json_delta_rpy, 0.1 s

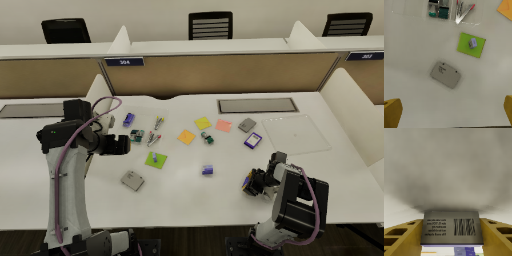R 253 -254 21, 25 41 -88, -86 51 -1, 50. L 277 271 314, 45 -2 -89, 0 -100 3, 91. Camera -82 -7 858, 62 0 -78, -2 -100 -2

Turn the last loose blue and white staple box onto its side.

{"right": {"position": {"x": -0.6, "y": 0.2, "z": 0.3}, "grip": 0.07}}
